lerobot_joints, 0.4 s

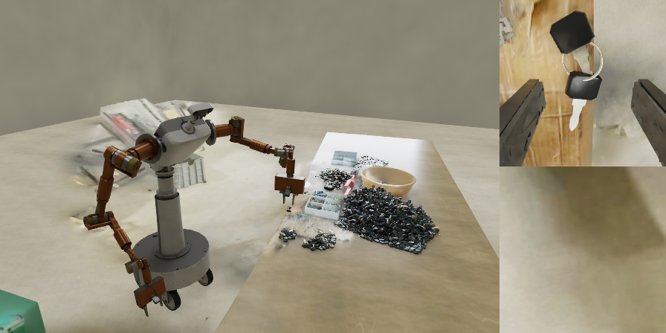R joints 116 -87 -69 -79 12 51 -7, 412 -442 -475, 16 -1 -99, 1 -100 1, 84. L joints -39 68 -18 -70 -78 102 8, 836 190 46, -1 0 -100, -95 -32 1, 41. Base. Camera 1673 -1210 844, -58 74 -34, 78 62 0
{"right_j1.pos": 116.2, "right_j2.pos": -87.1, "right_j3.pos": -69.0, "right_j4.pos": -78.8, "right_j5.pos": 11.7, "right_j6.pos": 51.3, "right_j7.pos": -7.5, "right_grip.pos": 100, "left_j1.pos": -38.9, "left_j2.pos": 67.7, "left_j3.pos": -17.9, "left_j4.pos": -70.1, "left_j5.pos": -77.9, "left_j6.pos": 101.5, "left_j7.pos": 8.3, "left_grip.pos": 49, "forward.pos": 0.0, "left.pos": 0.0, "turn_left.pos": 0.0}

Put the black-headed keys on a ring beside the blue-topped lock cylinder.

{"right_j1.pos": 116.2, "right_j2.pos": -87.1, "right_j3.pos": -69.0, "right_j4.pos": -78.8, "right_j5.pos": 11.7, "right_j6.pos": 51.3, "right_j7.pos": -7.5, "right_grip.pos": 100, "left_j1.pos": -36.7, "left_j2.pos": 66.1, "left_j3.pos": -17.6, "left_j4.pos": -71.4, "left_j5.pos": -76.7, "left_j6.pos": 99.8, "left_j7.pos": 8.2, "left_grip.pos": 50, "forward.pos": 0.0, "left.pos": 0.0, "turn_left.pos": 0.0}
